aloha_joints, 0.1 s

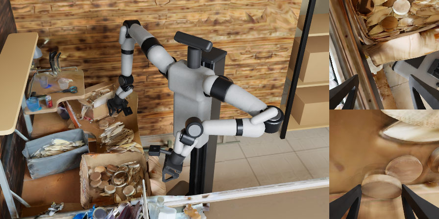R joints -51 106 -117 -107 -15 19 1, 73 -496 33, 13 -31 -94, 98 -10 17, 49. L joints -30 79 -27 -147 58 65 -18, 401 149 202, 20 -35 -92, -85 -52 1, 64. Torso joints 583. Base. Camera 1257 847 1267, -64 -53 -56, -64 77 0
[-0.520, 1.381, -0.472, -2.571, 1.008, 1.133, -0.316, 0.71, -0.891, 1.848, -2.035, -1.872, -0.267, 0.331, 0.013, 0.55, 0.583, 0.000, 0.000, 0.000]

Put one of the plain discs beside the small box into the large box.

[-0.520, 1.381, -0.472, -2.571, 1.008, 1.133, -0.316, 0.72, -0.951, 1.978, -2.039, -1.989, -0.378, 0.331, -0.088, 0.48, 0.583, 0.000, 0.000, 0.000]
